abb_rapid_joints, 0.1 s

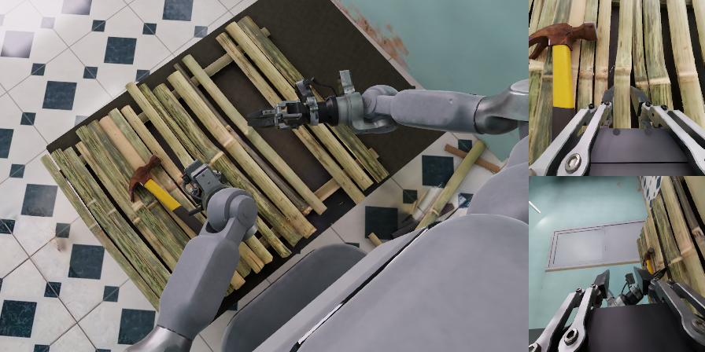R joints -46 37 -30 68 118 -26 -55, 450 -168 197, 53 85 0, 1 0 -100, 48. L joints 37 -75 40 -83 -73 16 -63, 461 1 33, 57 1 -82, 1 -100 0, 28. Camera 140 43 1157, 19 -15 -97, -62 -78 0
T_ROB_R: MoveAbsJ [-45.9,37.1,-30.1,67.8,118.0,-25.9,-55.0], vmax, fine, tool0;
T_ROB_R: g_MoveTo 47.5;
T_ROB_L: MoveAbsJ [37.2,-74.9,40.3,-82.7,-73.3,16.0,-63.2], vmax, fine, tool0;
T_ROB_L: g_MoveTo 28.4;

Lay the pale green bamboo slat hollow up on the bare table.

T_ROB_R: g_MoveTo 47.6;
T_ROB_L: MoveAbsJ [36.7,-74.2,39.4,-86.3,-74.4,17.9,-65.7], vmax, fine, tool0;
T_ROB_L: g_MoveTo 0.0;
